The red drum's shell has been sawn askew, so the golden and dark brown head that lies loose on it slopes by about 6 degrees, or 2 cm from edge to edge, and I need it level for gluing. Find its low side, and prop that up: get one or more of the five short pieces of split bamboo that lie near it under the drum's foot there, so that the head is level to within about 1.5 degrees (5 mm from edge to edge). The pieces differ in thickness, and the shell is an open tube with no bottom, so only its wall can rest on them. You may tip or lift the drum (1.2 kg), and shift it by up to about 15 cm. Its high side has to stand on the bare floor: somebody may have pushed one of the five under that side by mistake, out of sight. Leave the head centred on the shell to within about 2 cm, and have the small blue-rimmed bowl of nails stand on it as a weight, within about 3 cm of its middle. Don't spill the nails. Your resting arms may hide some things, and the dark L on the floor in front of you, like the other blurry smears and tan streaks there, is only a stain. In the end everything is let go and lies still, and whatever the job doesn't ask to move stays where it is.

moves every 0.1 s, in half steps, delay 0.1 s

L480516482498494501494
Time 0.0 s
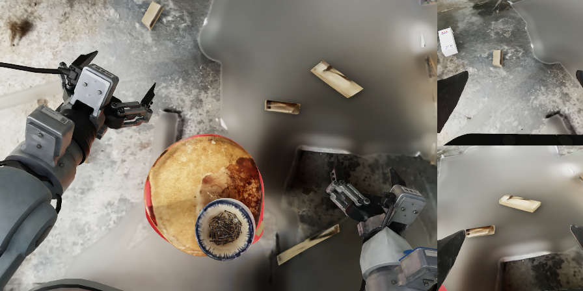C580 R586653261515559579598500482102e572595111 L487653297537558572589501454101e410598166

L462530463494488502494
L471528468494490502495
L470524473496490501489e487482482
L459528466496486501490e483476477
L455542449493486503493
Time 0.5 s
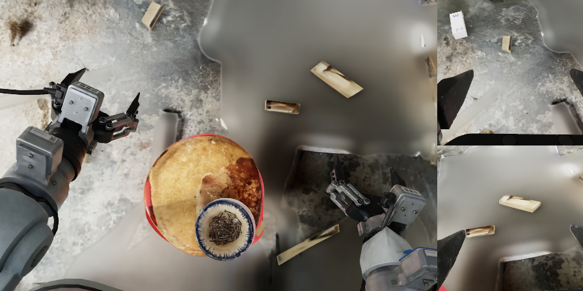C580 R586653261515559579598500482102e572595111 L479658291530560574593501462090e410595160

L471532462493490503500
L468532467494488502491
L459534464494486502491e488480481
L452548452491484504493e484476480
L470532466494492502500
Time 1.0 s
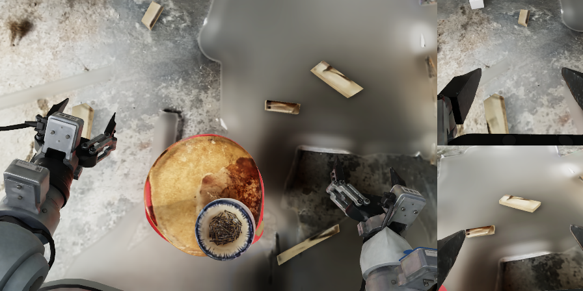C580 R586653261515559579598500482102e572595111 L470667281520565573596501473078e409590153

L475534467494490500500
L466540468494488500500
L464544467494488502500e493488492
L466536472494488502500e485490499
L484522480496494501500
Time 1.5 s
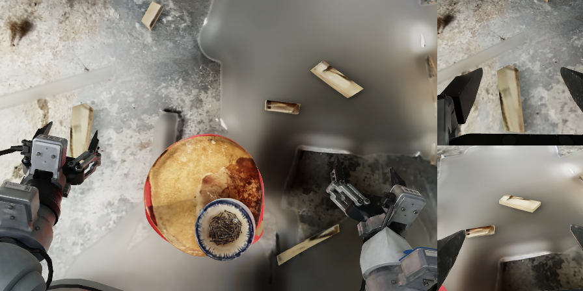C580 R586653261515559579598500482102e572595111 L462676274512568572599500483077e408587150

L489522489498496501500
L492524495498496501500
L492524495496494501500
L495516498e489504517
L497516497497496499500e484502519
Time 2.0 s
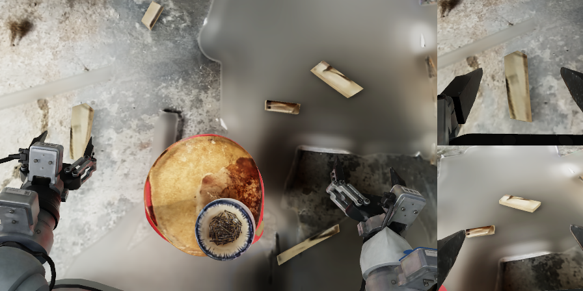C580 R586653261515559579598500482102e572595111 L459681271508570571599501488077e408587150

L496516500
L497514499500498500500
L496514500500496500500
L499510498
L500504500e490500512
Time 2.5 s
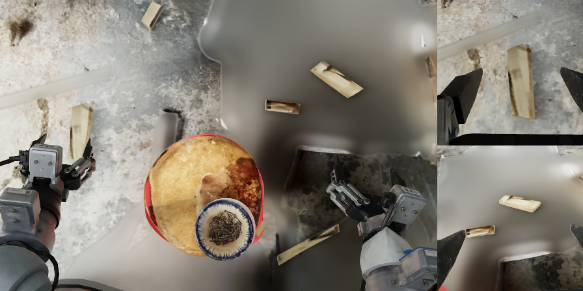C580 R586653261515559579598500482102e572595111 L458684271507571570600500490077e407588152

Le487500511
hold
hold
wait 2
L500522506
L502546512
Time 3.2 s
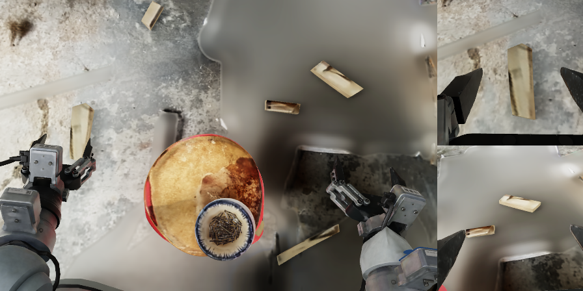C580 R586653261515559579598500482102e572595111 L458685271506571570600500491077e406589154

L501564515498502501500
L502570516
L497556514
L500548511e502518533
L500542511e499516532
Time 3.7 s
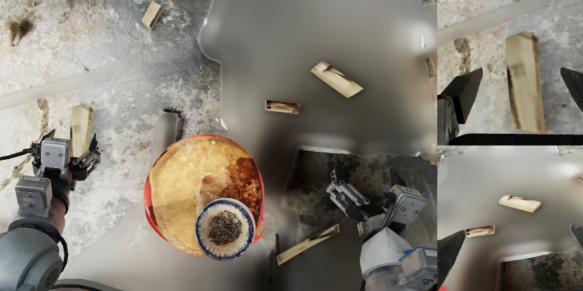C580 R586653261515559579598500482102e572595111 L458699275507571570600500490077e410595160

L498528507
L499516503
L501512502
L503508503500502500460
L502504499500502500460
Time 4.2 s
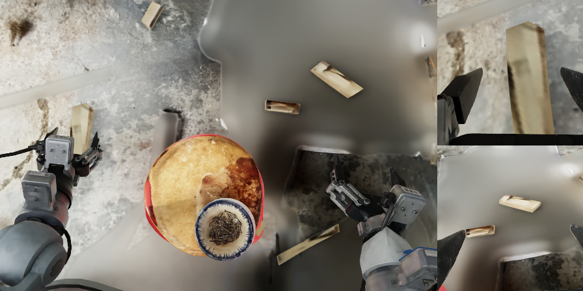C580 R586653261515559579598500482102e572595111 L458704277507571570599501490072e410597164

L500500500500500500460
L500500500500500500460
L498500501500500500461
L498500501500500500461
L500500500500500500461
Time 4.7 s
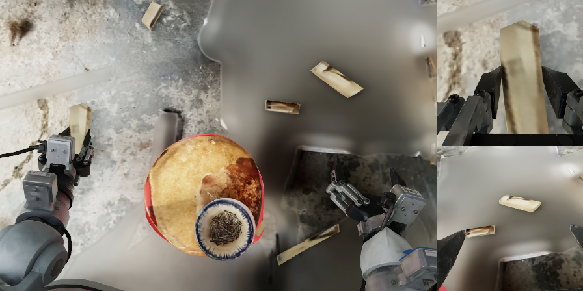C580 R586653261515559579598500482102e572595111 L458705277507571570599500490039e410597165

L507478502500506500490
L514454503500512500490
L512462504502508499490
L505484502
hold
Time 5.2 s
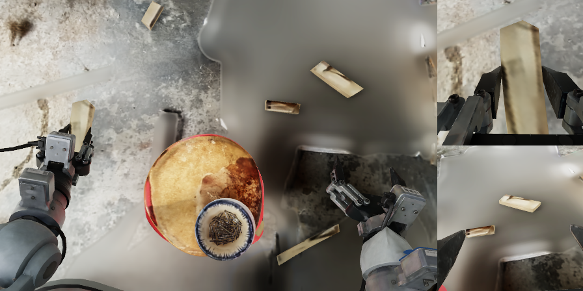C580 R586653261515559579598500482102e572595111 L460699277511571570599501485039e406595165

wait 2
L523482504500516500490
L547466510500534500490
L561464515500540500490
L567472517500540500490
L571480518502540499490
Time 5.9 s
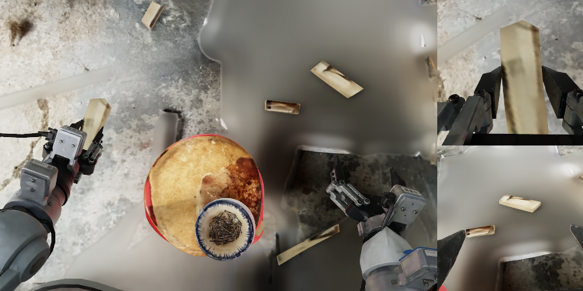C580 R586653261515559579598500482102e572595111 L469694279526572565593501463039e400592171

L569486519502540499490
L570496516500540500490
L567498517500538500490
L567500517500538500490
L567504517501540502490
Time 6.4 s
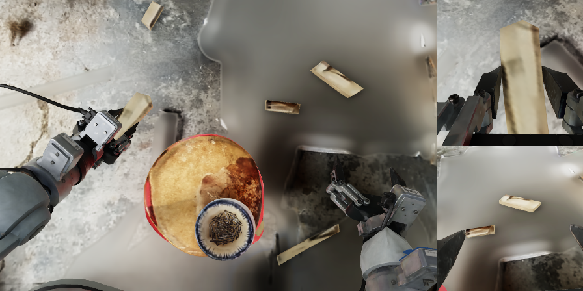C580 R586653261515559579598500482102e572595111 L487691282548571552574500433039e396593188

L565508520501540502490
L564510521501538502490
L561514520501538502490
L563518519500538500490
L557530521500538500490
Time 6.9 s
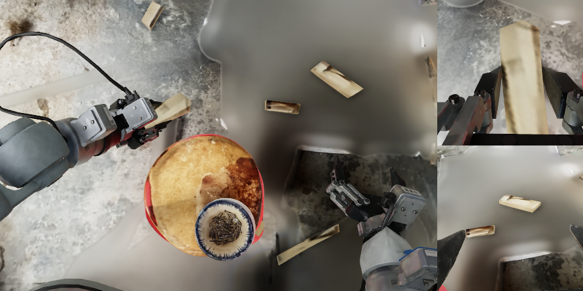C580 R586653261515559579598500482102e572595111 L505694286563571532545500411039e400596206

L553538521501538502490
L532546516501526502490
L516548513501516502490
L501540502499508503490
L500522504
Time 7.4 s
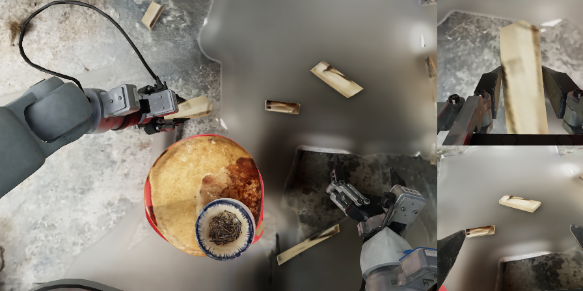C580 R586653261515559579598500482102e572595111 L515703288569571515521500402039e411599221

L501510502500500500529
L502504499500500500529
L500502500500500500526
L500502500500500500509
hold
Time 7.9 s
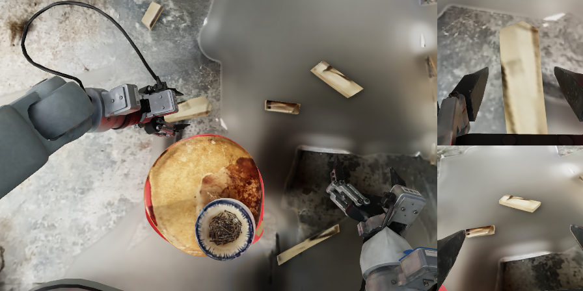C580 R586653261515559579598500482102e572595111 L515704289569571515521500402066e412600222

hold
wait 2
L498482501
L496466501
L494442500
L492428497
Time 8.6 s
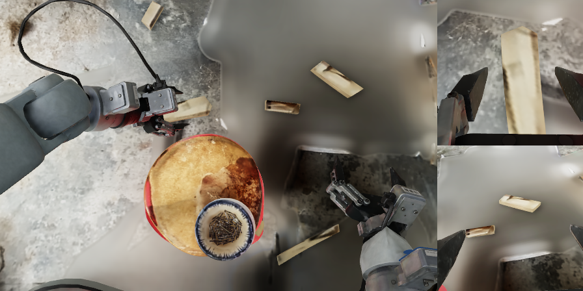C580 R586653261515559579598500482102e572595111 L514700289569571515521500402067e410599221

L497450499
L504480499
L500498496
L499500496
L499500496
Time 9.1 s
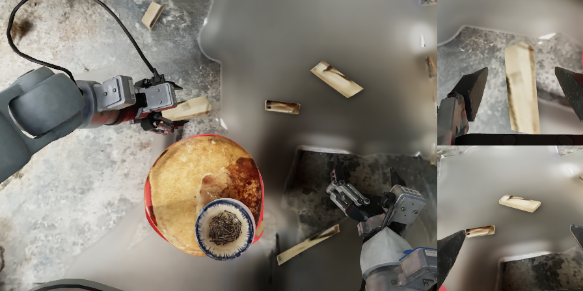C580 R586653261515559579598500482102e572595111 L514693289569571515521501402067e405596221

hold
hold
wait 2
R488502485504492499500
R475506469508482499500
R463518448510474498500 L495490498499510498505
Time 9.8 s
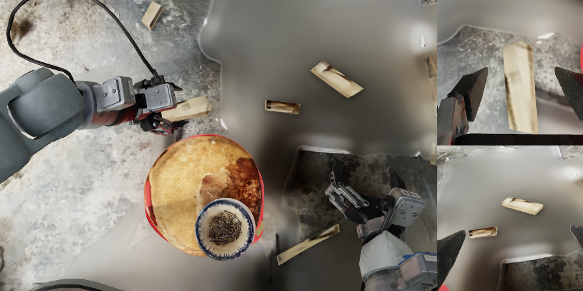C580 R584652260512556582599500486102e573593109 L513693289569571515521500402067e405596221

R460524440510472498500 L490480495500520496505
R475522456504482499500 L489484506503514497500
R476522460504482499500 L485482499503520497508
R463518454513474499500 L482472486502532493507
R476524460506482500500 L480480503500520496505
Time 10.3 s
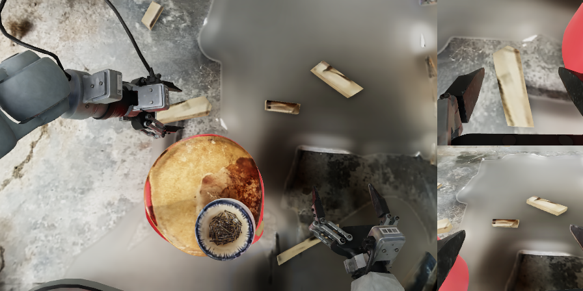C580 R575654249494547588600499507102e580583101 L511688286574567503504500400075e403593225

R474530459503482501500 L484482502500520496508
R460522455511474502500 L483474483499532492507
R474526461504482500500 L482482498502520495505
R474532461504482500500 L482484498500520496508
R457524461512472504500 L483478479497532493507
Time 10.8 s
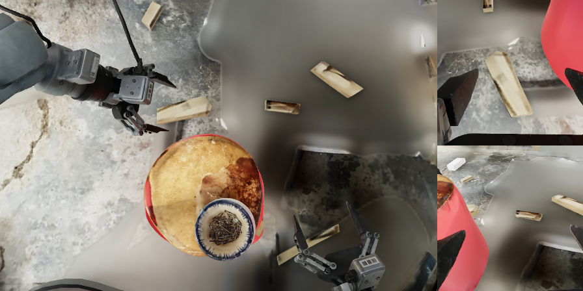C580 R567659240477541589597499525102e584578098 L507682283576563486482500402086e402589231

R475528467505482502500 L486484497500520496505
R476530471505482502500 L489486493500520496508
R457528465510474505500 L484482470497532493507
R476530471505482502500 L489486489500520496505
R475530473505482502500 L491490486499520496500
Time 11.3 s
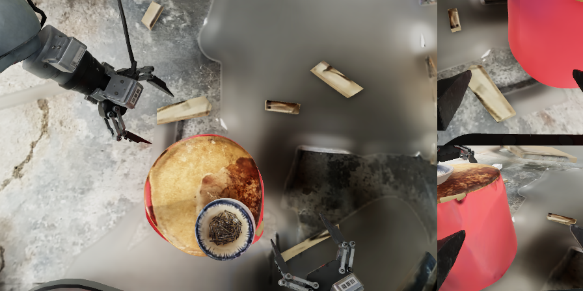C580 R558665231458532585590500544102e587580102 L503677278574558467459500409097e405588237

R461530472510476505500 L490490468495530493500
R473530478506482504500 L496494484498520494500
R476526488503486503500 L499500487499516496500
R470522490506484504500e483530523 L498502477499520496500e520490531
R470524490506484504500e477534524 L506502481499518496500e521488533
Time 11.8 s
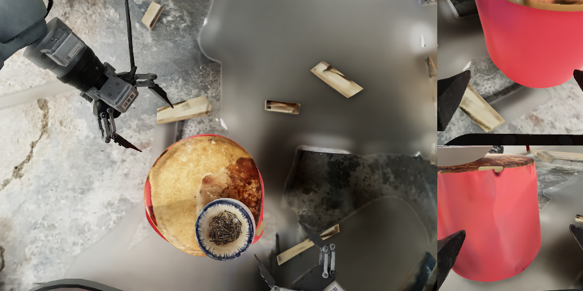C580 R550670226443525578581499559102e588585107 L502675272569554452442500418098e410588241

R483520494503490503500 L499504485497516499500
R493512498503494501500 L499504492497510499500
R487508501503494501500 L502504495500506500500
R486508503503494503500 L504506494500508500500e510488522
R487508505503494503500e478522515 L505504492499510498500e517486528
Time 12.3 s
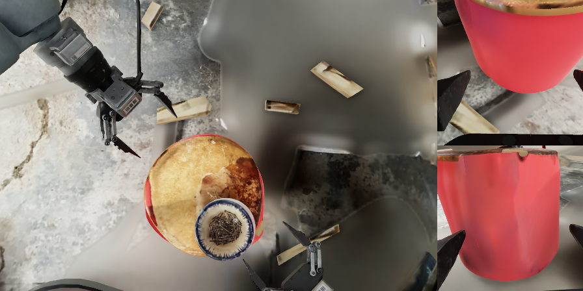C580 R545674224436521574575499566102e585590111 L502675268564552444434500425098e414587246

R488510507501494502500e473522513 L504506494500508500500
R490506508503496501500 L502508495500508500500
R492506507503494501500 L504506494499508498500
R495506504 L504502499
R500502504e486510503 Le504488516
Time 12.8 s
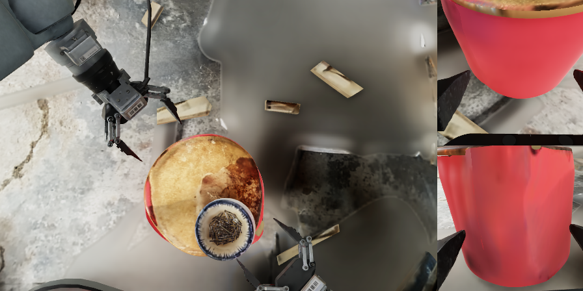C580 R542676225431519570571499570102e582594115 L503676266561550439429500429098e418586250

Re485506499 Le502486516
L496504501
hold
hold
hold
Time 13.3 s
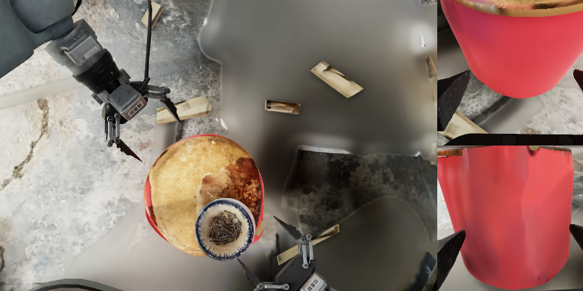C580 R542675226431518570571499570102e581595115 L503676266561550439429500430098e418585251

hold
hold
hold
R487500511 L513500489
R478500521 L522500479
R480494525 L518500474
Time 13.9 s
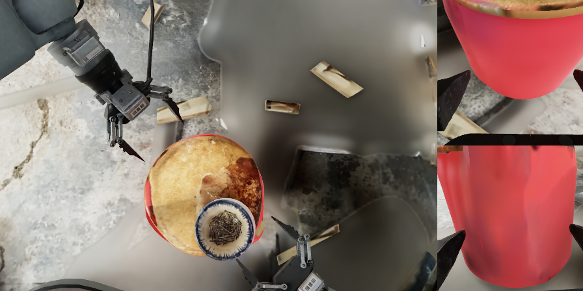C580 R540676226431519570571500570102e580595115 L505676266561551439429501429098e418585251

R484494521 L511502479
R486496518e474514505 L509502484e497490508
R485496516e470514505 L509500484e497488510
R495494515 L502500489
R495496510500500500493 L505500490
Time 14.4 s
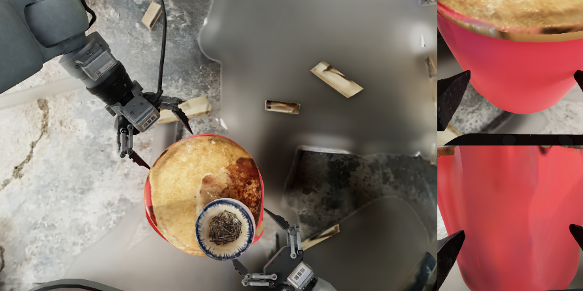C580 R536676230431518570571499570102e575598117 L509676261561550439429500430098e417584251

R492496512500500500493 L507500489
R492494512503500501495 L505500490
R493494515503502501492e481510505 L503502490498502501491
R492494518503502501492e477510507 L503502490500502500491
R496492517503502501493 L503502492500500500494e498492507
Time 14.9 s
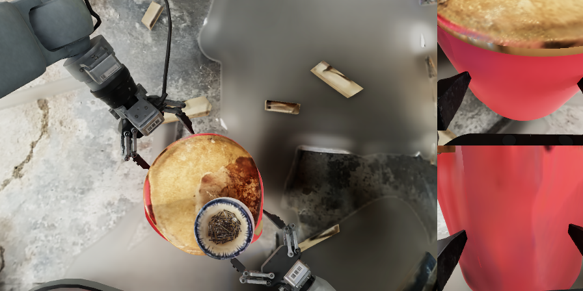C580 R535677230430519569570499571097e574599117 L510676260561551439429500430094e417584252

R497492516503502501494 L507500491e498492507
R497492516503502501494 L507500491
R497492516503502501504 L507498491
R497492516 L507498491
R497492516 L507498491
R497492516 L507498491
R497492516 L507498491
R497492516 L507498491
R497492516 L507498491
R497492516 L507498491
R497492516 L507498491
R497492516 L507498491
R495488515 L514496486
R490484514 L521494481
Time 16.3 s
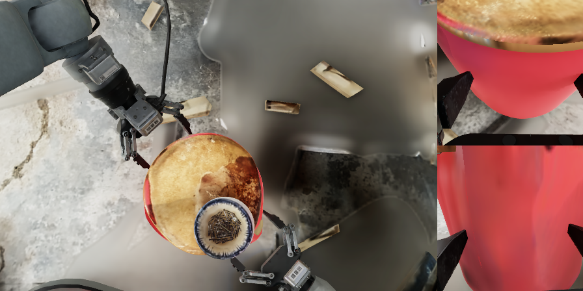C580 R535677230430519569570499571096e573599117 L509677260561551439429500429091e417583253

R491480516 L523488483
R491474521 L526484484
R491464521 L526472484
R492454518507500502500e486498490 L526462484
R491446516510500503500e484496487 L525454482500502494500
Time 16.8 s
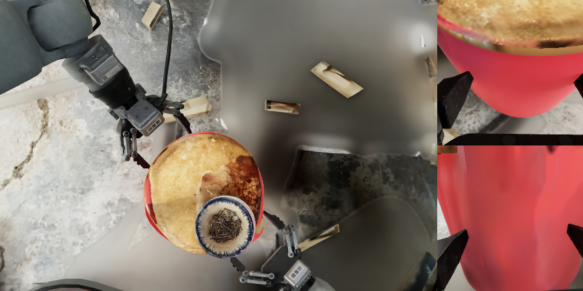C580 R535676230431521569571500571095e573598115 L509676260560553440429499429091e415581253

R490446514510500505500 L525448482502502495500
R489448511510500505500 L526448484502502495500
R491450510510500503500 L528448483502504493500
R491460510509500501500 L527462486499502492500
R490470512507498502500 L525474486499502492500
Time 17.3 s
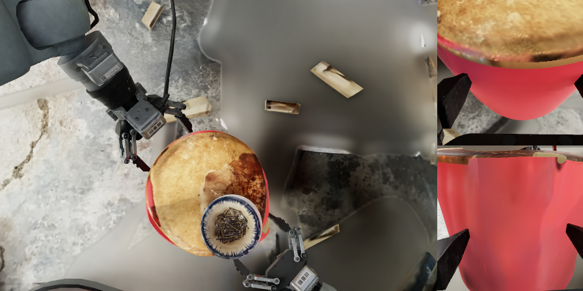C580 R535669230431519570572499570094e571596112 L510668259559555441429500429092e410577253

R490476512507498502500 L525480486500502494500e502496506
R490476512507498502500 L525482486498502494500e503496507
R488476513508498503500 L523482487498502494500
R488476513508498503500 L523482487497502493500
R488478513507498502500 L523482487497502493500
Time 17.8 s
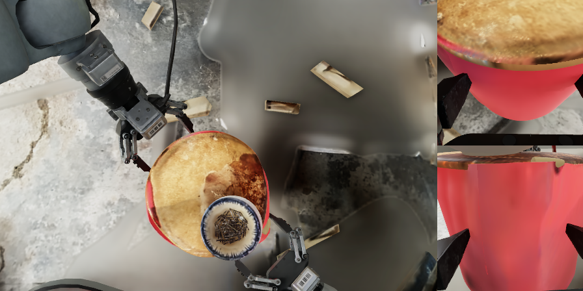C580 R536668230431518570571499570093e571596111 L510668259559555441429501430092e409576253

R488478513507498502500 L523482487497502493500
R488478513507500502500 L523484487498500494500
R488478513507500502500 L523484487498500494500
R488478513505498502500 L523484487498502494500
R488476513505498502500 L520484486498502494500
